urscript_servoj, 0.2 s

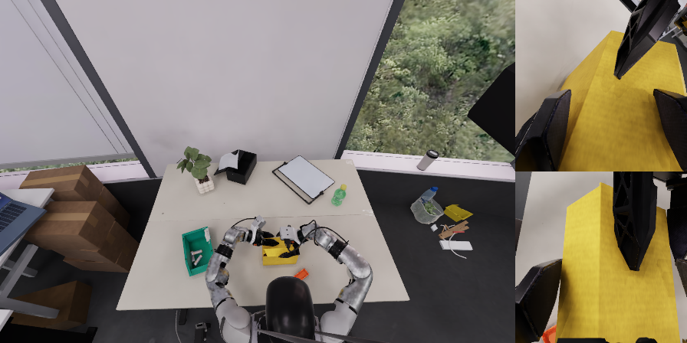R joints -99 -57 83 8 65 23 57, 298 -4 152, -7 71 -70, 100 8 -2, 84. L joints -68 43 -34 26 -63 59 -53, 332 19 134, 3 -91 -42, -72 -31 62, 61. Camera -57 70 1039, 65 3 -76, 3 -100 -1
servoj([-1.7194, -0.9877, 1.4511, 0.1380, 1.1429, 0.4020, 0.9972]) # right
rq_move(0) # right
servoj([-1.1793, 0.7456, -0.5968, 0.4465, -1.0956, 1.0277, -0.9254]) # left
rq_move(69) # left

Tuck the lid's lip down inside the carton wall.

servoj([-1.6838, -1.0497, 1.4467, 0.0166, 1.0694, 0.3301, 0.8454]) # right
servoj([-1.1793, 0.7456, -0.5968, 0.4465, -1.0956, 1.0285, -0.9257]) # left
rq_move(66) # left
